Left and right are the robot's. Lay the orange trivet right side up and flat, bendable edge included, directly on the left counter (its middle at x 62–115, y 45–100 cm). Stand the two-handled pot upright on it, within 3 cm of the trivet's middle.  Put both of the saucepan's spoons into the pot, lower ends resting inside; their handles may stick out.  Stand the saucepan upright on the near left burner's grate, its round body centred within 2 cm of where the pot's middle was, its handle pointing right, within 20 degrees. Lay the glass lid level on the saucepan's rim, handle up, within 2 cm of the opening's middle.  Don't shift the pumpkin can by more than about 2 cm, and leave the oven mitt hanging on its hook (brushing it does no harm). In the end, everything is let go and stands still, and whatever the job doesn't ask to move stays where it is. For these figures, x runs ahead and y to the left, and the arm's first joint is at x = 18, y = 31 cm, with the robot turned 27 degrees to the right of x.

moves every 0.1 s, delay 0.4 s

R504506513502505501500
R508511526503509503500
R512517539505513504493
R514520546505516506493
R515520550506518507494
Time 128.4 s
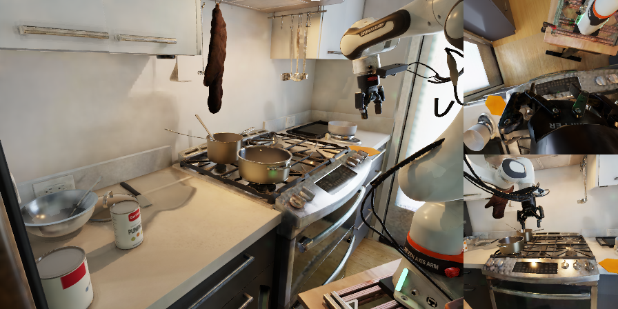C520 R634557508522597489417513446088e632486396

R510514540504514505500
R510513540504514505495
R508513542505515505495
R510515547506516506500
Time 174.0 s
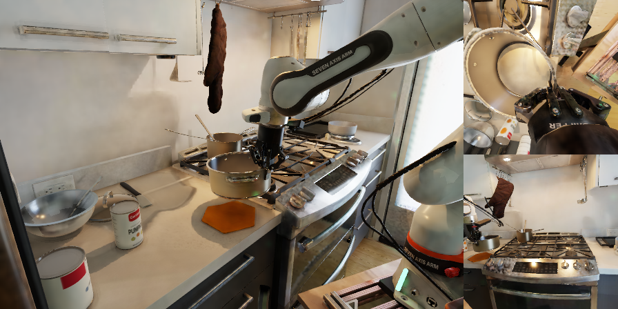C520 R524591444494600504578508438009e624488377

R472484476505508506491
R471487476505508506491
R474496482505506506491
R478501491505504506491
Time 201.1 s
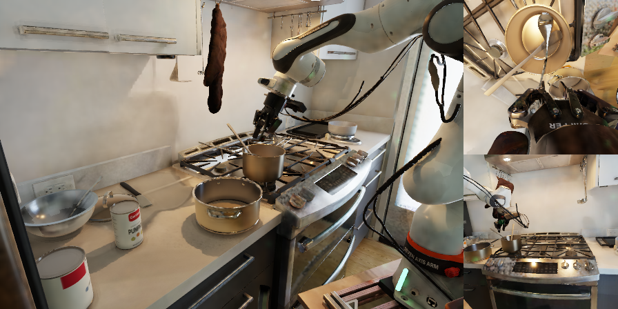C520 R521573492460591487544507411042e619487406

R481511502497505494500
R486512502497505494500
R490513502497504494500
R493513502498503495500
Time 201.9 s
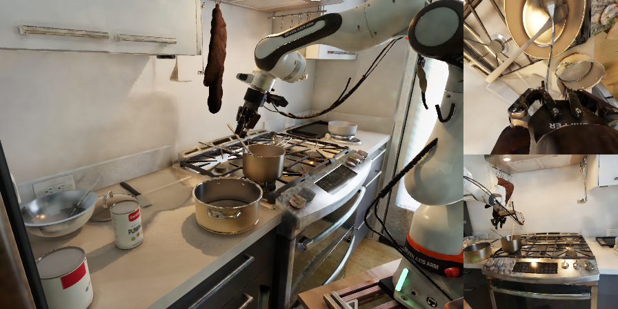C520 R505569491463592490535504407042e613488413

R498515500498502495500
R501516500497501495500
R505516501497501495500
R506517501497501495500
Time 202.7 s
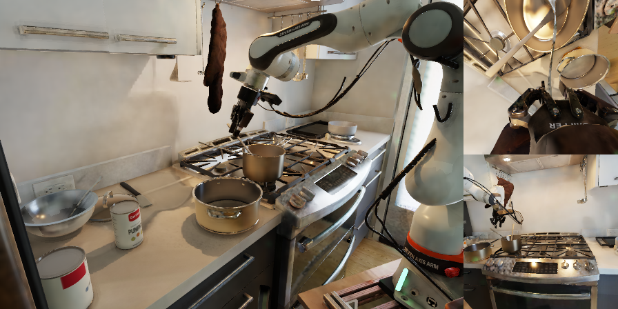C520 R500568491464593491533503406042e611489415

R508516499498500495500
R508516499498500495500
R508516499498500495500
R508516499498500495500
R508517499498500495500
R507515499498501496500
R505511499498501497500
R505507498
R505505498
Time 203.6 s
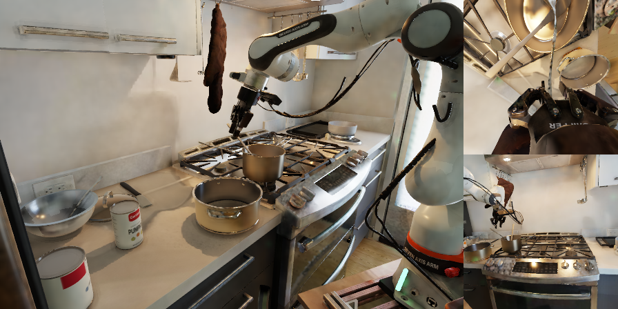C520 R501569491465593491533503405042e611489416

R504504498
R504504498
R504504498
R504504498
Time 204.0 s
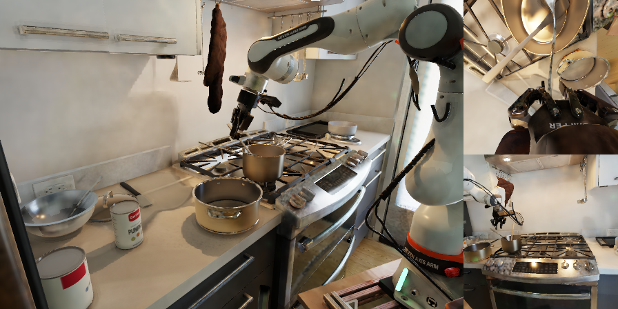C520 R501571491466594490532501405042e611490417

R504504498
R504503499
R503503499
R502502500
R502502500
R502502500
R499510500
R497518500
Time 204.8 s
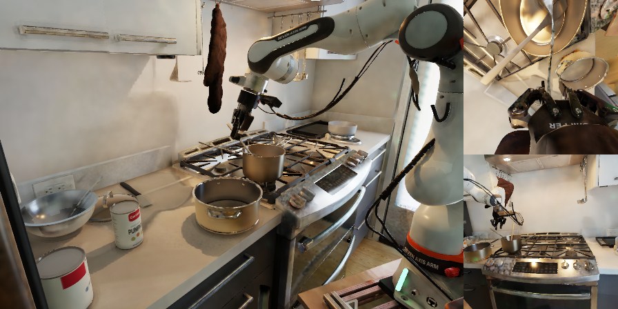C520 R502572491467594489532500405042e610490417

R493529499
R489537498
R488538498
R488535498
R492524500502502501460
R496513501502502501460
R499505501502502501461
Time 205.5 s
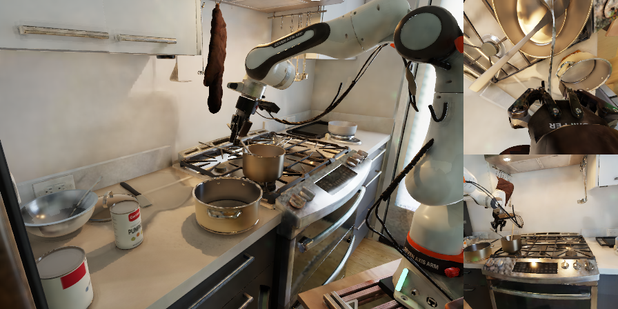C520 R500578490468594488532499405042e609491419

R501501501502501501472
R501501501502501501481
R501501501502501501490
R501501501502501501490
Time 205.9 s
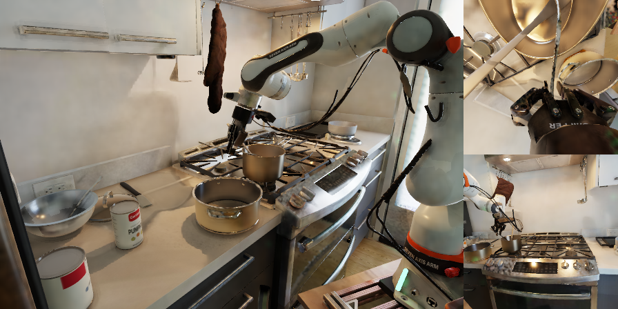C520 R497585490468594487532498405024e607492422

R501501501502501501490
hold
hold
R502501499
R503501498
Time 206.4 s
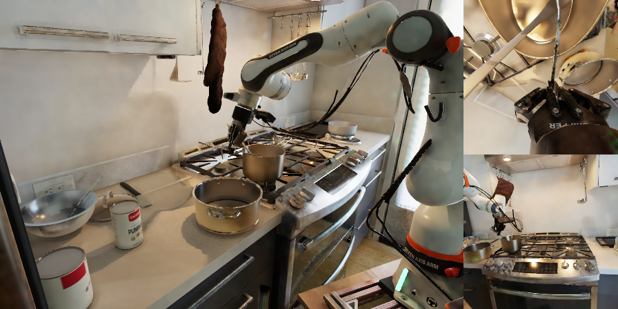C520 R497585490468594488532498405010e607492422

R503501497
R503501497
R502501498
R502501498
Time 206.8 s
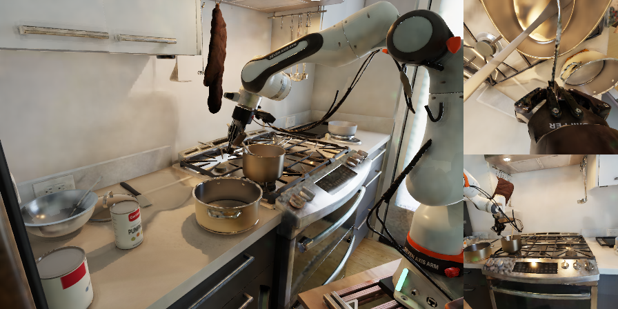C520 R497586490467594489531500405010e607492422

R502501499
R502501500
R500491496499498500491
R498482493499496500491
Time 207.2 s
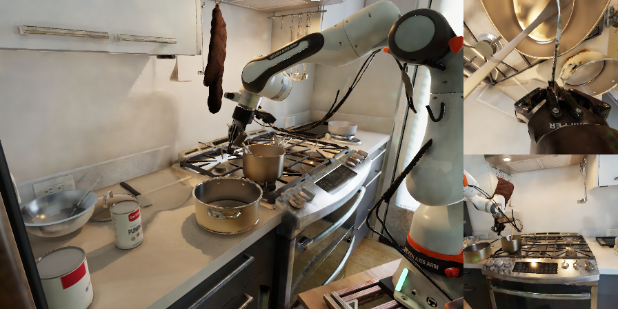C520 R497585490467594490531501405010e607492421

R497467486499492500491
R496453480499488500491
R501440472500482500491
R506433467500478501491
R513430464500476501491
R516430463499474501491
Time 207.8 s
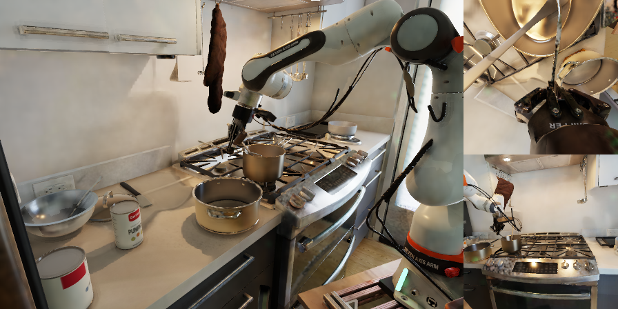C520 R497583487468594489533500406010e608491419

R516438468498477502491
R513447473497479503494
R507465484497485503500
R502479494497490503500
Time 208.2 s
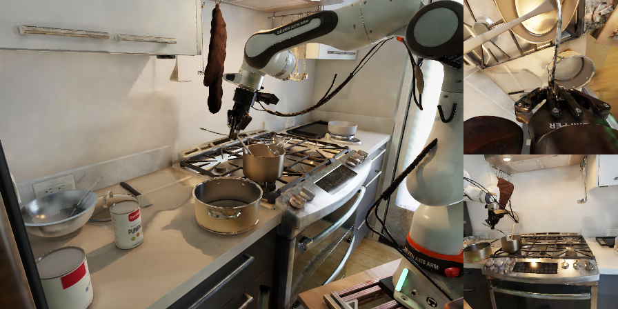C520 R500566478472595485550501413008e611489412

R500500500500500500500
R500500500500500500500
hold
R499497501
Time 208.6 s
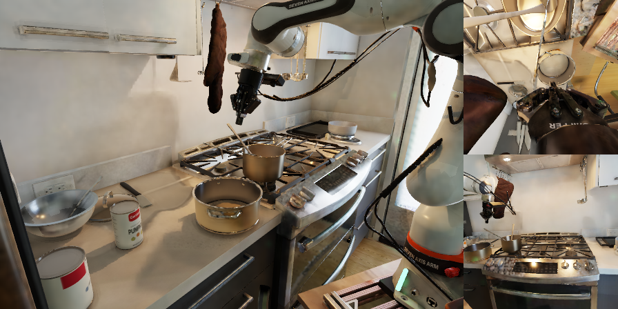C520 R505553469476595481563501423001e615487406

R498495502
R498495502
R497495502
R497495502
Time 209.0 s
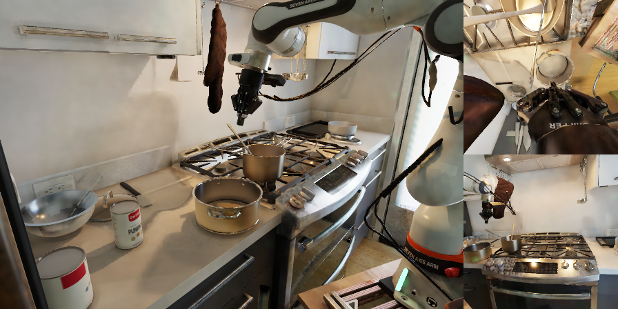C520 R506554469476595481564500423001e615487406

R497496502
R498503508500502501514
R498510514500504502512
R499520524499506502531
R500528531499508502521
R499525530498508502519
R498525529498508502519
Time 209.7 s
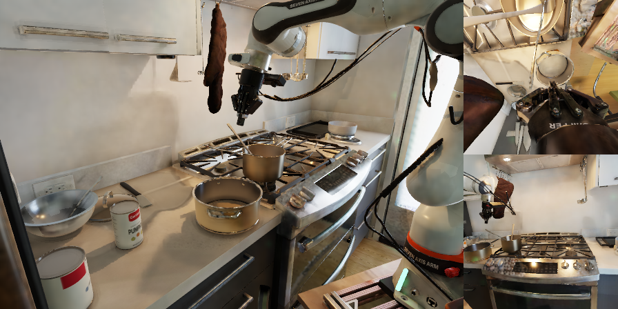C520 R506554469476595481563501422007e615487406

R496521526498507503510
R496518524498506503509
R496515521498505503500
R495511518498505503500
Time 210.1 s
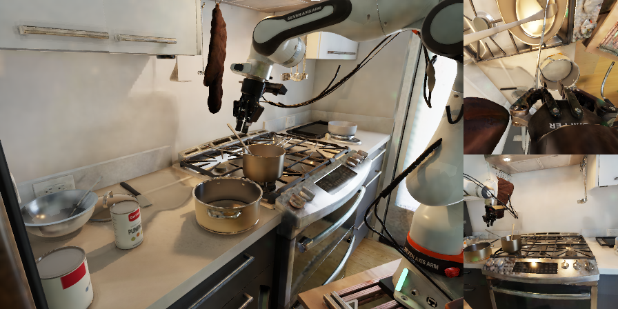C520 R507562475475595483557501418033e615487407

R494508516498504503500
R494506514498504503500
R494505513498503503500
R494504512498503503500
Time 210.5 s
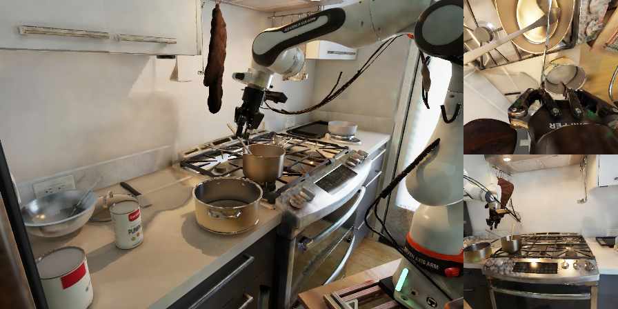C520 R508569480473595484553501415042e614488410

R494504512498503503500
R494504512498503503500
R494502510498502503500
R494500508497501503500
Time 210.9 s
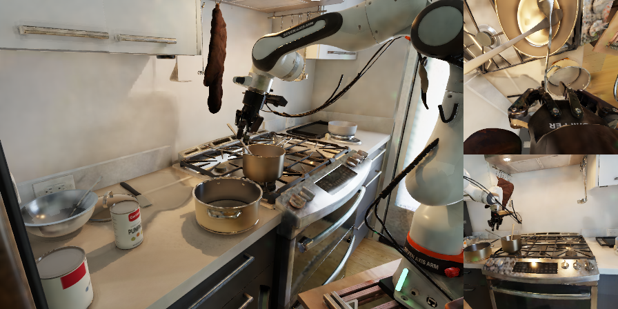C520 R508572483472595485550501413042e613488411

R493498507498501503500
R493497506498501503500
R493497506498501503500
R493497506498501503500
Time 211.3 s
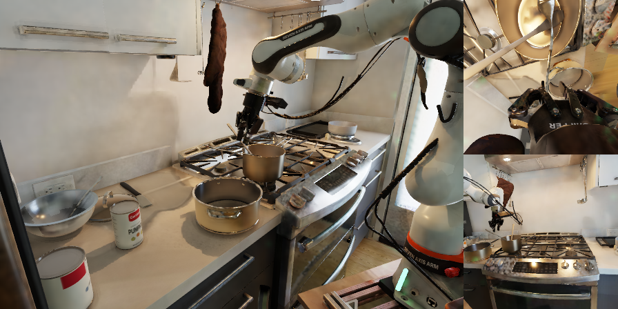C520 R508573484472595486548501412042e613488412

R493497506498501503500
R493497506498501503500
R493497506498500503500
R493497506498500503500
R494497505498500502500
R494497505
R494497505
R494497505
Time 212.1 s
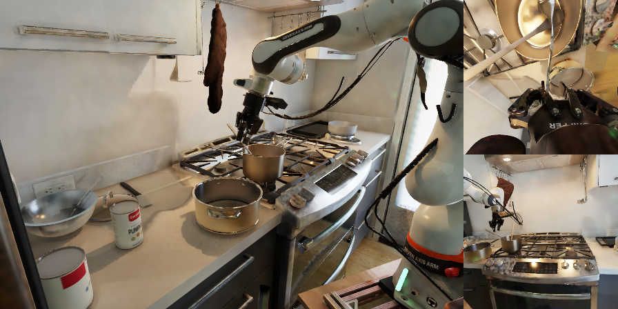C520 R508574485471595486548501412042e613488412

R494497505
R494497505
R495497504
R497498502
R498499500
R500499498
R501499497
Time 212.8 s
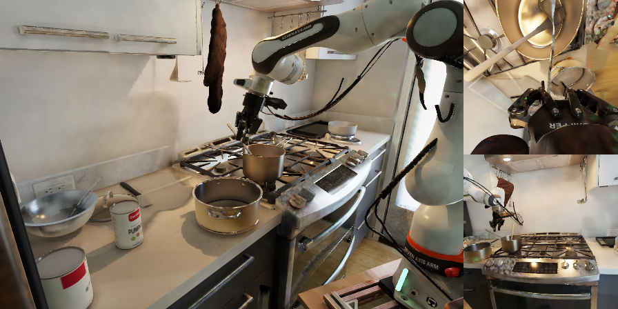C520 R507573486470594485547501412042e613489413

R502499497
R502499496
R502500496
R502500496
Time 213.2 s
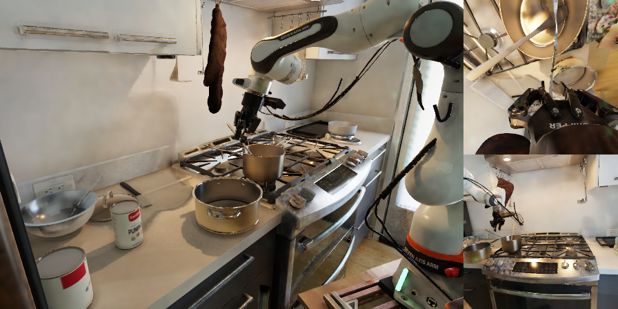C520 R506573487469594485546501411042e612489415

R502499497
R502499497
R502499497
R499508496500500500500
R497517494500501500500
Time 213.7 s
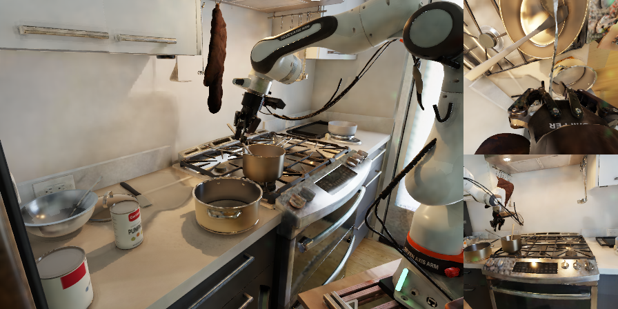C520 R506573487469594484547501412042e612489415

R494525493
R493529494500502500500
R493528494
R494523495
R496516495502503500500
R497513495502503500500
R498511495502503500500
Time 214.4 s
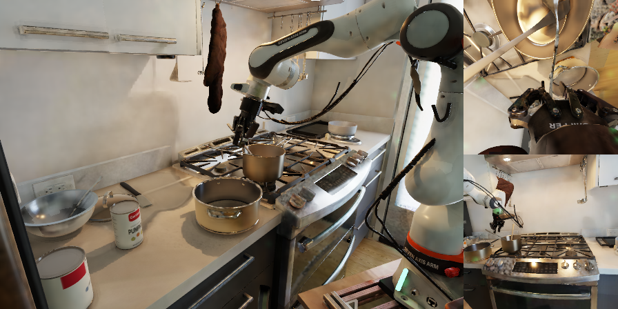C520 R504578486469594483547499412042e611490416

R497511495
R497512495
R496513494
R497512495
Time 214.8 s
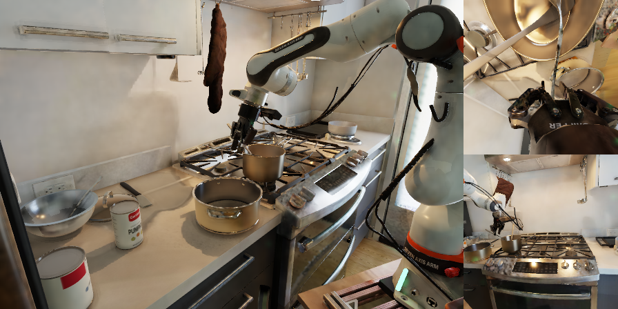C520 R503583485469594483547499412042e610490418

R498509495501502500460
R499506496501502500460
R499504496502502500461
R500503496502502500471
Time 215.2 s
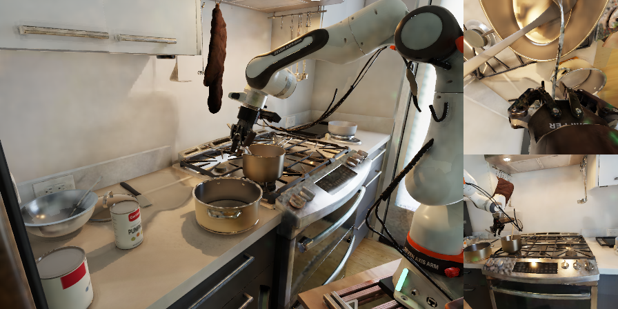C520 R502585485469594483547500412042e609491419

R500503496502502500481
R500503496502502500491
R500503496502502500491
R500503496502502500491
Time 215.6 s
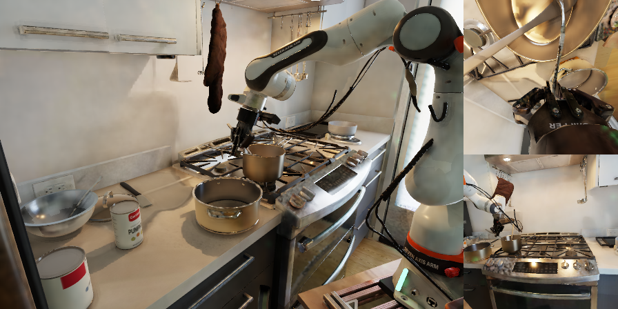C520 R502586485469594483547499412015e609491419

R500503496
R500503496
R501503495
R502503495
R503503495
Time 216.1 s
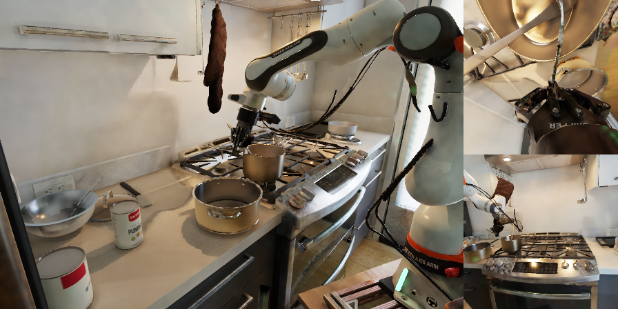C520 R502586485469594483547500411009e609491419

R504503496
R504502497
R504502498
R503502498
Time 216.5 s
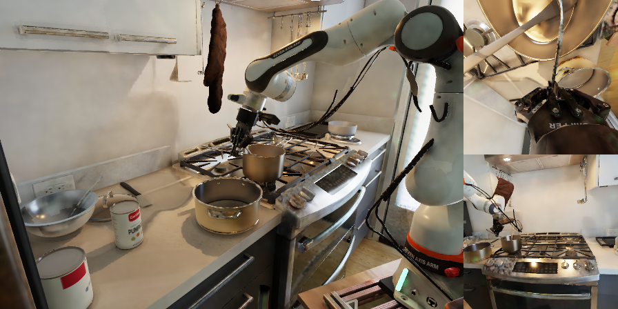C520 R501586485468594485545502411009e609491418

R503502499
R503502499
R503502499
R503502499
R503502499
R503502499
R503502499
R503502499
R502501499
hold
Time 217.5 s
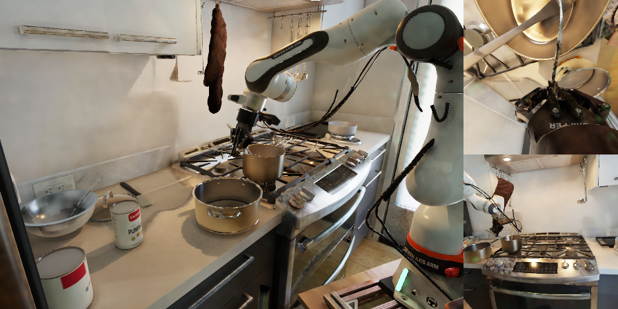C520 R501587484468594486545502411009e609490418

hold
R500492498
R498484496499498499491
R497473493499497499491
R495463493500495499491
R495451493501493500491
R497444492501492500491
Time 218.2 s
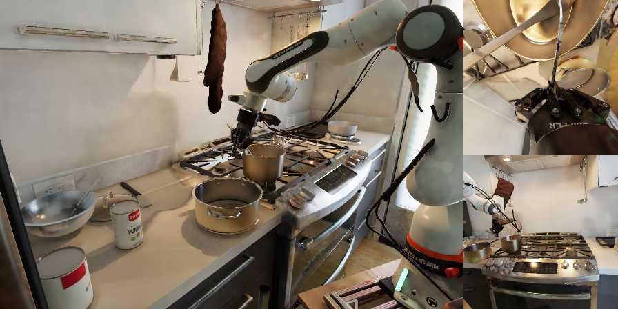C520 R501587484468594485545501411009e609490417

R502439489502489500491
R506437488502487501491
R509436487502486501491
R510436487502485501491
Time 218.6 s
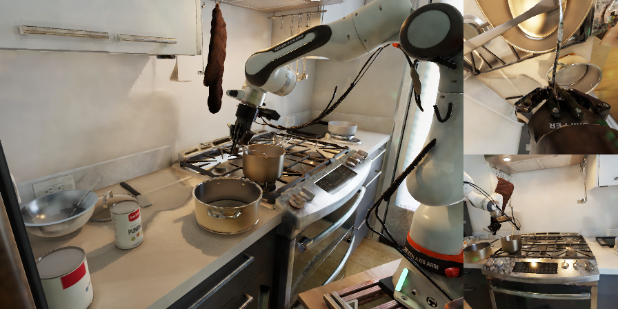C520 R501580480470594482548499412009e610490415

R510442489501486501491
R508448492501487501491
R505463497501490502491
R501476502501493502491
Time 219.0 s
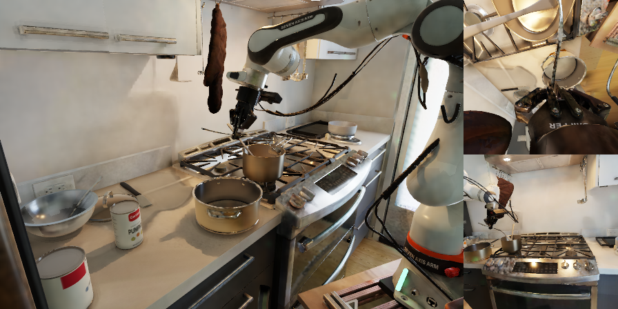C520 R503565474472594480556499417009e613488410

R499485505501495502491
R498489506500495502491
R498490506500496501491
R498490506500496501491
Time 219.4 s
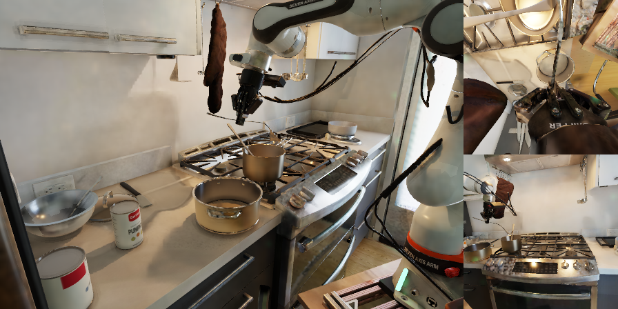C520 R505553470474594478563499423009e615487407

R497489506500496502491
R497489506500496502491
R497489507500496502491
R497489506500497502491
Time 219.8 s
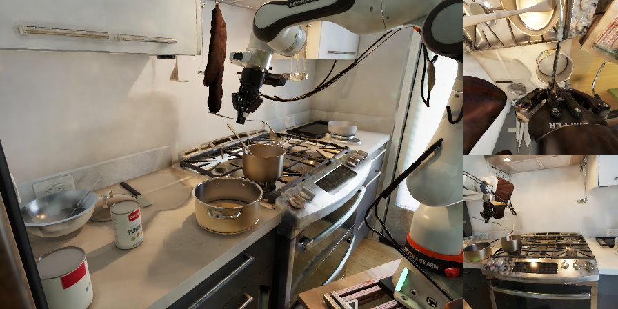C520 R506553470475594478564499423009e615487407

R497489506500497502491
R497489506500497502491
R497489506500497502491
R497489506500497502491
R497490506500497502491
R496493504
R497497503
R497500502
R498501502
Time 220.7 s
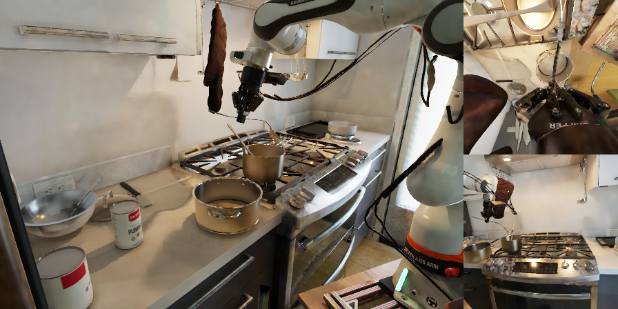C520 R506551470474594478565500424009e615487407

R498500501
R498500501
R498500501
hold
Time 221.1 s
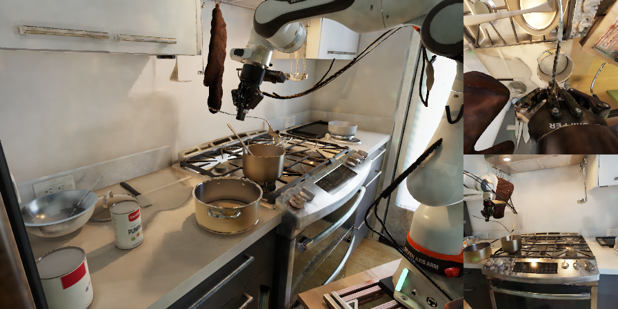C520 R505550471474594478566501425009e615487407

hold
hold
hold
hold
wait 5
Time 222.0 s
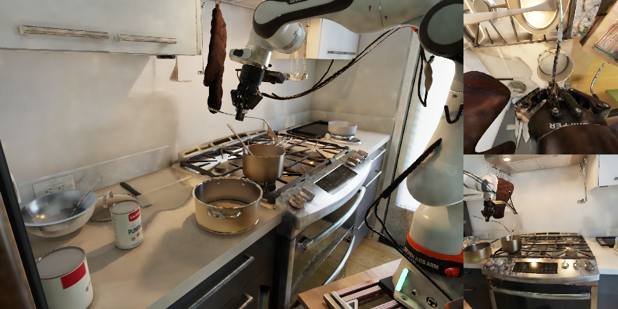C520 R505550471474594477566501425009e615487408

R496501489502499499491
R491503478504498498491
R487506466506497498491
R484508459508497497491
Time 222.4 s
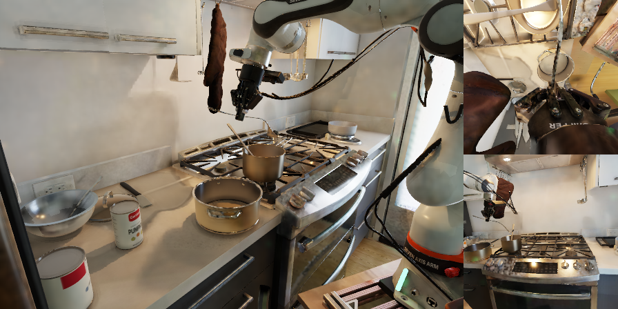C520 R505550471474594477567501425009e615487408

R485511457510499497491
R492510470510501497491
R494513471509501498491
R494516471508501499491
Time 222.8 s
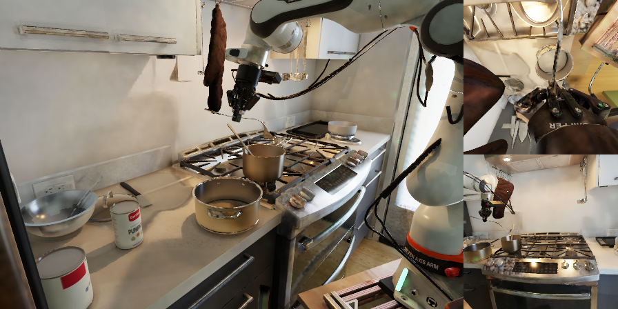C520 R501550465475594477570501428009e614487407

R491519467507501499491
R494517474506502499491
R494517474506502499491
R493517474506502499491
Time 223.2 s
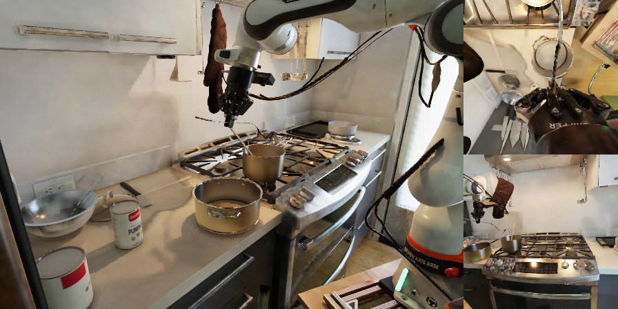C520 R496552453477595480573503432009e614487404

R492518471505501499491
R490519468505501499491
R488520465505500499491
R486521464504500500491
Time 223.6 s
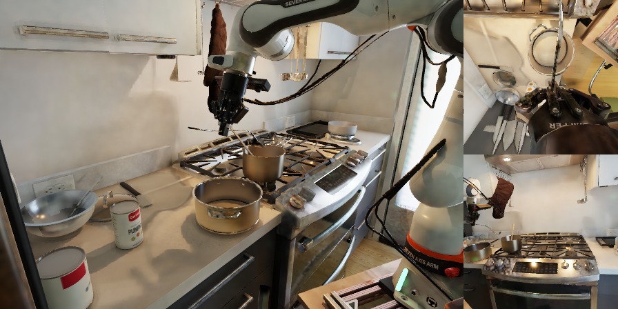C520 R492557443478596480574503433009e614487402

R484522462504499500491
R488518474504500500491
R488517473503499499491
R486516471503498499491
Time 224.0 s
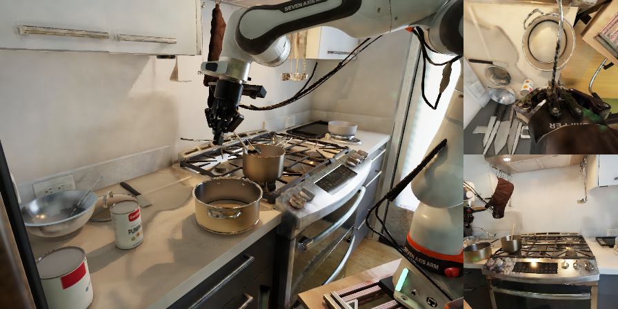C520 R488561433480596480576503435009e613487400

R483516465503497499491
R485513472503498500491
R484517471502497499491
R484520471502497499491
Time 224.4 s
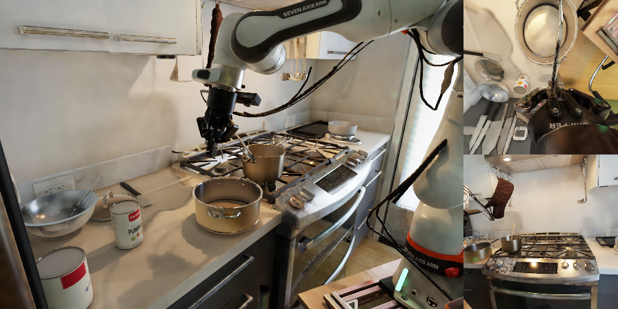C520 R484565422481596479579502438009e612487400

R482524469502496499491
R486534476502497500491
R490542485
R495544494
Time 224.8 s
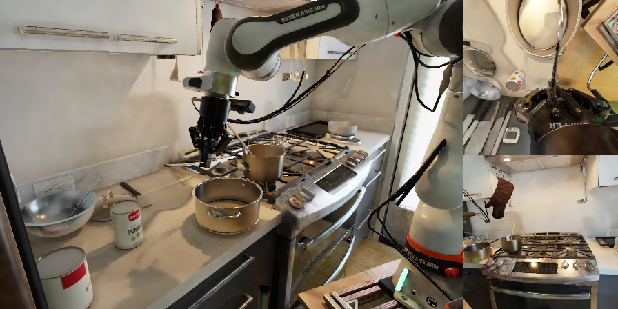C520 R481569412483596477582500442009e609488402

R500547501503501500491
R503545503504501500491
R505541504504501501491
R504532503505500501491
